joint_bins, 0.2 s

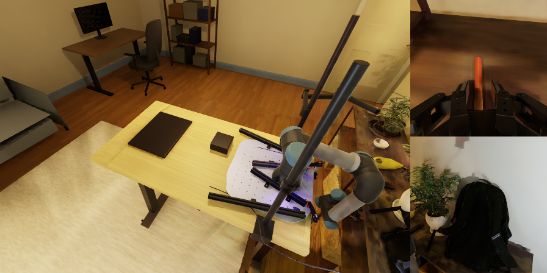R joints -168 17 79 -234 -95 4, 581 238 25, 74 7 -67, 10 -100 0, 34. Camera -168 -718 1351, -29 66 -69, 92 40 0

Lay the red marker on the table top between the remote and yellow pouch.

128 129 126 129 128 128 101
